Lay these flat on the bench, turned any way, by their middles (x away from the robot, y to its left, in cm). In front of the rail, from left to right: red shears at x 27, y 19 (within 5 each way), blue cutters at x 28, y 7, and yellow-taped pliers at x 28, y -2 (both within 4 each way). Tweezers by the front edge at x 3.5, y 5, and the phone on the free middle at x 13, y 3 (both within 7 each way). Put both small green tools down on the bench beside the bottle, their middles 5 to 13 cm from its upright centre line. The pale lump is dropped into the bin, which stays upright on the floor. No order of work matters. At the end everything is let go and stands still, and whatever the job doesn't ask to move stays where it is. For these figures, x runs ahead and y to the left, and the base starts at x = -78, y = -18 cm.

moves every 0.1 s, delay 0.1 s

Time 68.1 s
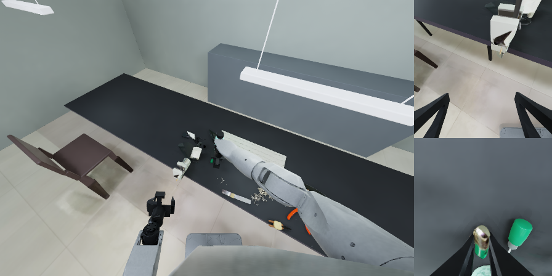C553 R518731367500600499403500523018e564627282 L438698296493562578599514498089e448634149 E500553

R501499501501499500514
R501499501501499500512
R501500500500500500511
hold
hold
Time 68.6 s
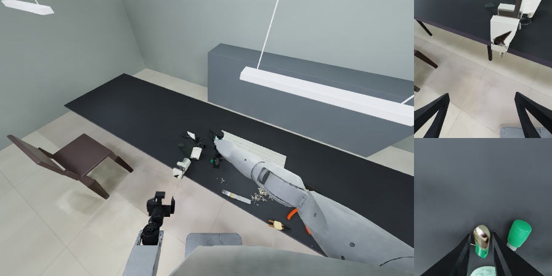C553 R517731367500600499402500522029e565627282 L438698296493562578599514498089e448634149 E500553

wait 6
R500493500
R500486500
R500478499
R504474500
R522477488500501500513
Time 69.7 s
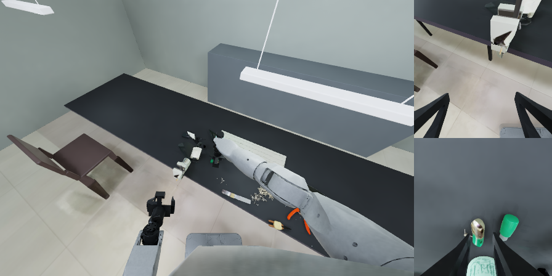C553 R516723366500600499402500521029e572628280 L438698296493562578599514498089e448634149 E500553

R537482475500501500513
R555494461500502499507e577507472
R568502453499503498500e582503467
R574502449e584499462
R575500445e584496456
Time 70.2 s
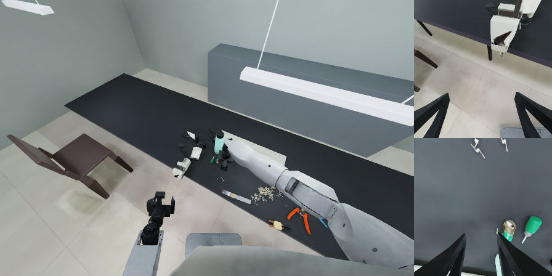C553 R533718355499600500403499523040e595630271 L438698296493562578599514498089e448634149 E500553

R577500441500502499500e584492451
R582502437e584487447
R585502434499502499500e583481444
R588501432499503500500e581476443
R587500432e578471442
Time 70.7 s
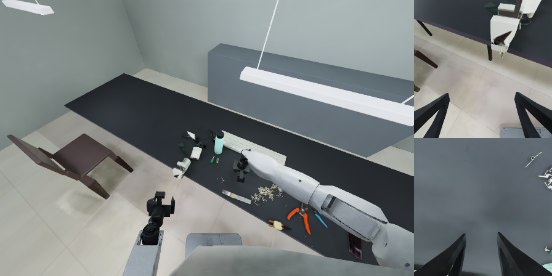C553 R557720336500600500403500525040e620627255 L438698296493562578599514498089e448634149 E500553

R569499447e560474455
R571498446e558470454
R572498445499502499500e555466454
R574499444499502498500e552462455
R575500444500502498500e550458456
